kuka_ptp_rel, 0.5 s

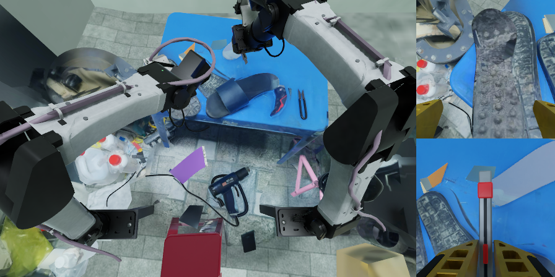R joints 21 127 117 -50 0 7, 513 -109 135, 46 18 -87, 26 -96 -7, 14. L joints -39 114 82 -44 -35 -61, 389 120 80, 53 32 -79, 47 -88 -4, 93. Camera 85 -1 609, 28 -1 -96, -1 -100 1

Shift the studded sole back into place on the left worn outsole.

R: GRIP(0.0)
L: PTP_REL {A1 -1.62, A2 1.19, A3 0.28, A4 0.16, A5 -1.01, A6 -1.53}
L: GRIP(94.0)
